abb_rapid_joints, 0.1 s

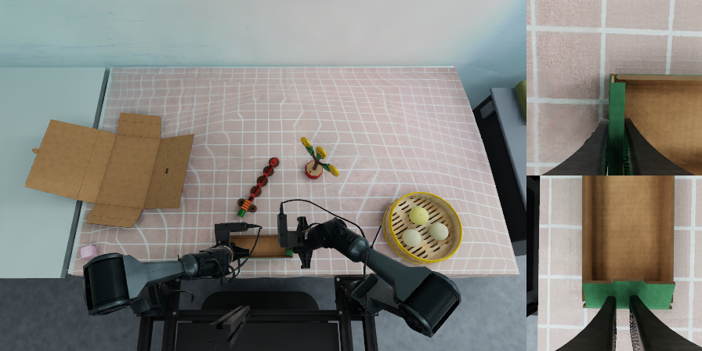R joints 40 77 -31 26 38 -70, 135 -107 54, -2 34 -94, 100 3 -1, 8. L joints -72 88 -35 25 38 -92, 129 94 19, 26 -1 -97, 1 -100 2, 9. Camera 6 -21 1016, 35 0 -94, 0 -100 0
T_ROB_R: MoveAbsJ [39.8,77.0,-30.8,25.9,37.8,-70.2], vmax, fine, tool0;
T_ROB_R: g_MoveTo 8.1;
T_ROB_L: MoveAbsJ [-71.5,88.3,-34.8,25.1,37.5,-92.5], vmax, fine, tool0;
T_ROB_L: g_MoveTo 8.6;

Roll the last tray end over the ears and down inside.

T_ROB_R: MoveAbsJ [43.6,80.7,-31.4,26.7,33.2,-67.6], vmax, fine, tool0;
T_ROB_R: g_MoveTo 8.7;
T_ROB_L: MoveAbsJ [-71.8,88.4,-34.8,25.4,37.1,-92.2], vmax, fine, tool0;
T_ROB_L: g_MoveTo 0.0;
